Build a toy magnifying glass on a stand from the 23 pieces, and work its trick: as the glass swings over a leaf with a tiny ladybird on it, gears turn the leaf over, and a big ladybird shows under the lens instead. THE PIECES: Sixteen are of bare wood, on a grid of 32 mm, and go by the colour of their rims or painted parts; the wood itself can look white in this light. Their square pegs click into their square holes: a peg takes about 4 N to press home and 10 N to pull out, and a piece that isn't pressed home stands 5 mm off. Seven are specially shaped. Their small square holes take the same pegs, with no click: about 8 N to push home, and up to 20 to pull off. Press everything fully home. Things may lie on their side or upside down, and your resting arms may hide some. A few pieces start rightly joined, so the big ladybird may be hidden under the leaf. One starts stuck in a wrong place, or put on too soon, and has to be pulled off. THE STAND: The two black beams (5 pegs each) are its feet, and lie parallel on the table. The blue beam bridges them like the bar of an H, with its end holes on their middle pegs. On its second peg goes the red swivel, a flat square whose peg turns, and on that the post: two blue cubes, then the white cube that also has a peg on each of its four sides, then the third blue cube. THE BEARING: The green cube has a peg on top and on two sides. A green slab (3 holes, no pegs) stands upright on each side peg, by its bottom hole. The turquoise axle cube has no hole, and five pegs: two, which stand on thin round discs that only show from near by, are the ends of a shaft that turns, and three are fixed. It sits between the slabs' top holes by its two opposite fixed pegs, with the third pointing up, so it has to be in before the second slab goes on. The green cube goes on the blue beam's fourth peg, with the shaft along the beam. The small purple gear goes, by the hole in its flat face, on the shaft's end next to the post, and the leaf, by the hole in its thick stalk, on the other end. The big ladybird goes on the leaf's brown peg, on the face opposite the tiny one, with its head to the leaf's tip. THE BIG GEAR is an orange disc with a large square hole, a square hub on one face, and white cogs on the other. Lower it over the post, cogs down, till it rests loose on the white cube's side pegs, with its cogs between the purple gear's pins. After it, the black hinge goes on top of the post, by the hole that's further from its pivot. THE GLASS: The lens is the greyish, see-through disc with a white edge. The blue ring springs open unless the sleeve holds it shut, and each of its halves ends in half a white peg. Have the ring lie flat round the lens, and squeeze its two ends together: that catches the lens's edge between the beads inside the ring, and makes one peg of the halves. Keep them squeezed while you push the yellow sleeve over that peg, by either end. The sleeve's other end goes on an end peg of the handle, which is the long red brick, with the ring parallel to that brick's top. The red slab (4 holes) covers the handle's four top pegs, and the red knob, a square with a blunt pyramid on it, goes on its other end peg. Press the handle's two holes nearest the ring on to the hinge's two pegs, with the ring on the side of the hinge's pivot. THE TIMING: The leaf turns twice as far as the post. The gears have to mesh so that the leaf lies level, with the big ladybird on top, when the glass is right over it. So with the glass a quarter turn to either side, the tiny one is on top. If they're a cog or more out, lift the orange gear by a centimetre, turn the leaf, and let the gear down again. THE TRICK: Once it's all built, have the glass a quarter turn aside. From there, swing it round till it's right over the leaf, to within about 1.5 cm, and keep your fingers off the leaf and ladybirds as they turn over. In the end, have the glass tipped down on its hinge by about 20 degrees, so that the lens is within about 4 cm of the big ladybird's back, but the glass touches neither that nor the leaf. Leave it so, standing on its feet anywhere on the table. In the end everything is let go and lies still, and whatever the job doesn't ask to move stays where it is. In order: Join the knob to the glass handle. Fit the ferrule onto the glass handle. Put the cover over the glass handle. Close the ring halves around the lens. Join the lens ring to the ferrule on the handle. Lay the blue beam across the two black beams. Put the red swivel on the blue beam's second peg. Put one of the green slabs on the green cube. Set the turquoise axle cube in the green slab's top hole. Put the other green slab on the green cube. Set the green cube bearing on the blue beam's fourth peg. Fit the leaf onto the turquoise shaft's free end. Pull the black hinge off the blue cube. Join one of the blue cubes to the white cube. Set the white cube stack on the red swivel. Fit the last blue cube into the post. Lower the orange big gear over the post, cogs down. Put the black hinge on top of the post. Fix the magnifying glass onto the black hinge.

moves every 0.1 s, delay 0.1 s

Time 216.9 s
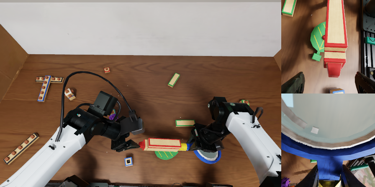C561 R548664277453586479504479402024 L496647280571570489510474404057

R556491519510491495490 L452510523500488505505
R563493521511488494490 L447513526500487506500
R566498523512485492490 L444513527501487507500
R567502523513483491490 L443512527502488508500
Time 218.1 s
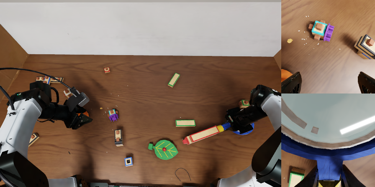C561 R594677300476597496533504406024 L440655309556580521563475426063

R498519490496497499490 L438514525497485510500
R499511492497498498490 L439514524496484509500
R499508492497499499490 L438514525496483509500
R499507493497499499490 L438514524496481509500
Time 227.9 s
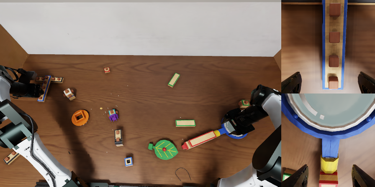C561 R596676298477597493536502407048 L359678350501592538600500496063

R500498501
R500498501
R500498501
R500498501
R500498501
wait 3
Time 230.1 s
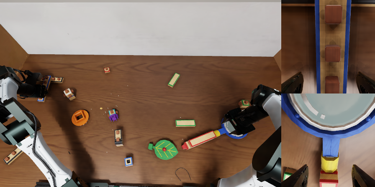C561 R596675298478597493536502407048 L360686355502592538600500496059

L501506501
L501503500
hold
hold
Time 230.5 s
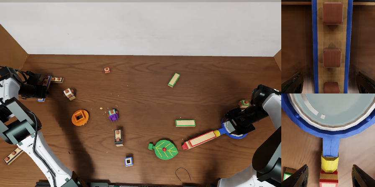C561 R596675298478597493536502407048 L360688355502593538600499496059

hold
L500499500501500500460
L500499500501500500460
L501499499500500500462
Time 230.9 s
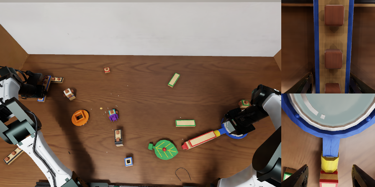C561 R596675298478597493536502407048 L360688355502592538600500496035

L501499498500500499469
L501499498500500499469
L501499498500500499469
L501499498
L501499498
L501499498
L501499498
L501499498
L501499499
L502499499
L502499499
L501499499
L501499498
L501499499
L502499499
L502499499
L500487501501500500490
L498475503501500501490
L501464496500498501490
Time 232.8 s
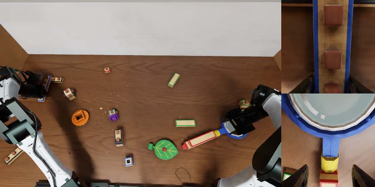C561 R596675298478597493536502407048 L360688355502593538600499496032

L502455491501497501490
L497447475502489502490
L493437459502483503490
L486436448502477505490
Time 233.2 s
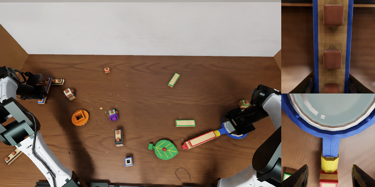C561 R596675298478597493536502407048 L363685350506594533600495498032

L477441441503473506490
L478453436501472505490
L481464434500471503490
L483471435499471503490
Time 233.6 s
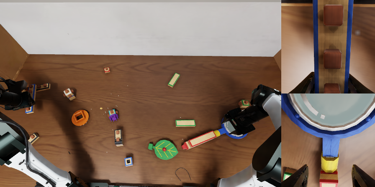C561 R596675298478597493536502407048 L360672328497595530596495526032

L484474435499471504490
L485478434500471505490
L485481433500470505490
L485489436499471505490
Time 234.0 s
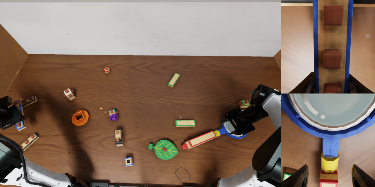C561 R596675298478597493536502407048 L357670306490597524584495554032

L483497440499472505490
L483511456498478504490
L484522470498484502490
L487515486500491504490
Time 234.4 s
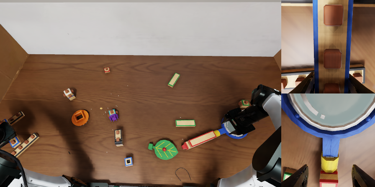C561 R596675298478597493536502407048 L352674288484597518567497574032

L492511495500496503490
L496505497500498502490
L495501497
L495499497
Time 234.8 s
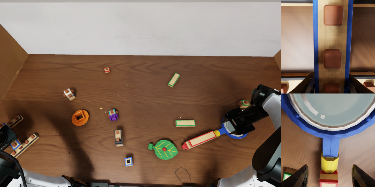C561 R596675298478597493536502407048 L351678287481597518564498577032

L495498497
L495498497
L495498498
L496498497
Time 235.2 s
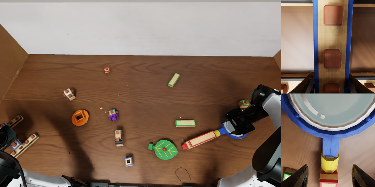C561 R596675298478597493536502407048 L351679287481596518564498577032

L496498497
L496498497
L496498497
L496498497
L496498497
L497498498
L498498499
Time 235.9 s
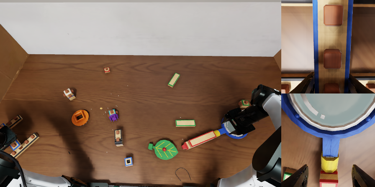C561 R596675298478597493536502407048 L350679286480596518563499577032

L499498500
L499498501
L499498501
L499498501
L499498501
L499498501
L499498501
L499498501
L499498501
L497491510502503503490
L495483518505507505490
L494483518505506505490
L493484515504505505490
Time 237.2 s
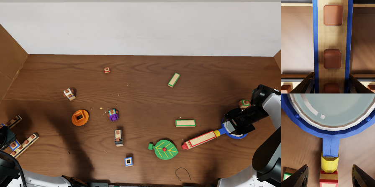C561 R596675298478597493536502407048 L349678286479596518563499578032

L495490511503504504490
L496495507502503502490
L499499504501502501490
L500502502500501500490
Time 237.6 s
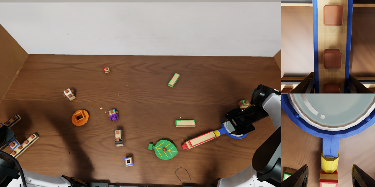C561 R596675298478597493536502407048 L349678287478596519563500577032

L501505501500501499490
L503508500499501498490
L504510499499501497490
L505512498499500497490
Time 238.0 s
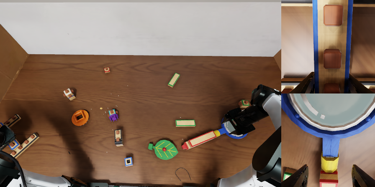C561 R596675298478597493536502407048 L348678287477596519563500577032

L505512498499501497490
L505511499
L505511499499501497490
L505511498
